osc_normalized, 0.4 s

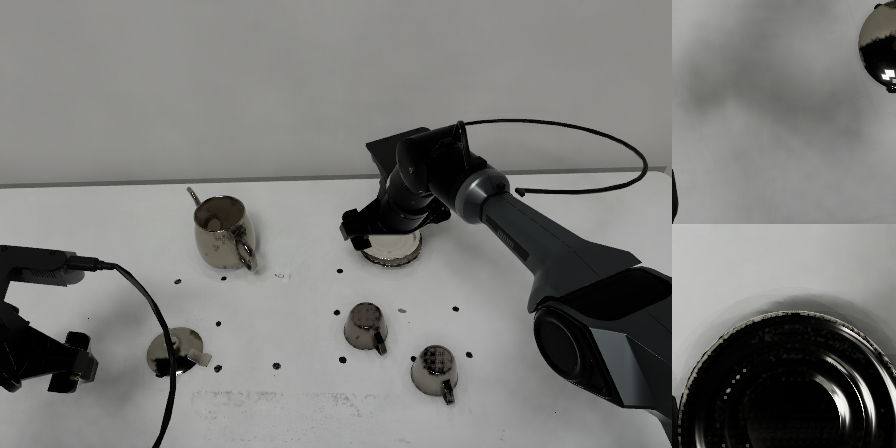R 560 -71 33, 40 16 -90, 38 -92 0, 93. L 318 311 108, 35 -6 -94, -16 -99 0, 99. Camera 16 3 620, 69 0 -72, -2 -100 -2

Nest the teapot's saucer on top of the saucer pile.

[0.000, -0.005, -0.006, 0.000, 0.004, -0.002, -0.04, 0.000, 0.000, 0.000, 0.000, 0.000, 0.000, -1.00]
